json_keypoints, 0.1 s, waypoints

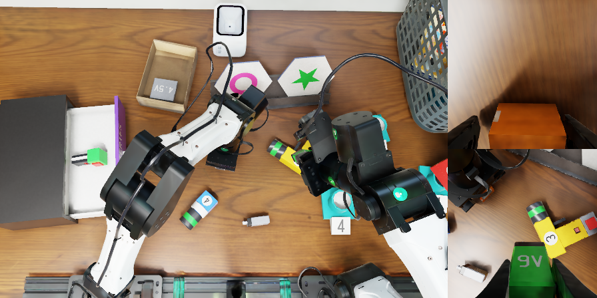R 248 -136 220, 48 29 -83, 52 -86 0, 27. L 316 20 18, 0 7 -100, 97 -24 -2, 57. Camera 26 34 900, 33 -2 -94, 0 -100 2
{"right": {"points": [189.9, -170.7, 319.0, 235.8, -115.6, 219.9, 260.1, -155.9, 219.9]}, "left": {"points": [316.4, 12.0, 137.9, 353.3, 10.9, 17.5, 278.6, 29.1, 19.0]}}

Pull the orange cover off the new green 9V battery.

{"right": {"points": [189.5, -169.9, 318.5, 242.9, -127.4, 219.3, 253.1, -144.6, 219.5]}, "left": {"points": [303.0, 14.9, 191.9, 341.2, 4.4, 72.1, 270.6, 36.9, 72.0]}}
